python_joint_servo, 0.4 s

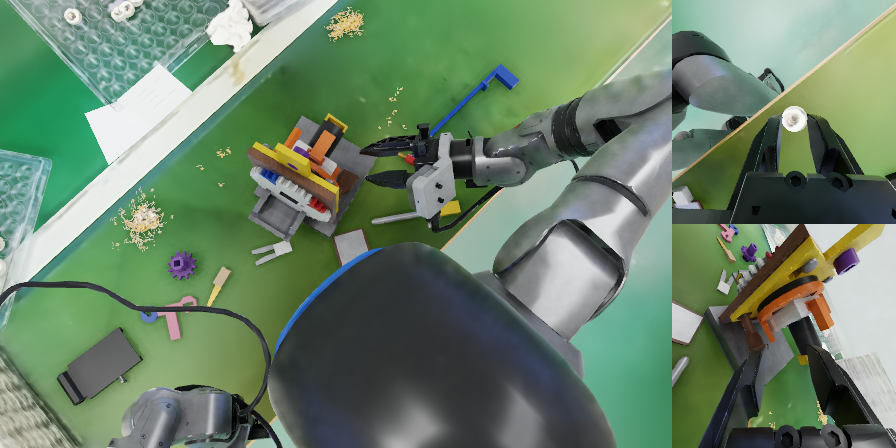R joints -17 -83 70 -7 -4 -32 -34, 205 -161 115, 69 64 -35, 64 -29 71, 36. L joints -51 79 -77 -30 54 -66 -53, 80 197 51, -21 15 -97, 62 79 -2, 23. Camera 91 14 765, 14 -13 -98, -69 -72 0
right.servo_j([-0.298, -1.445, 1.216, -0.122, -0.075, -0.561, -0.599])
right.gripper.move(0.036)
left.servo_j([-0.898, 1.377, -1.339, -0.522, 0.948, -1.144, -0.932])
left.gripper.move(0.023)

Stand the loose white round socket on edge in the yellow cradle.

right.servo_j([-0.263, -1.507, 1.241, -0.321, -0.137, -0.477, -0.589])
right.gripper.move(0.035)
left.servo_j([-0.877, 1.364, -1.276, -0.576, 0.984, -1.061, -0.867])
left.gripper.move(0.000)
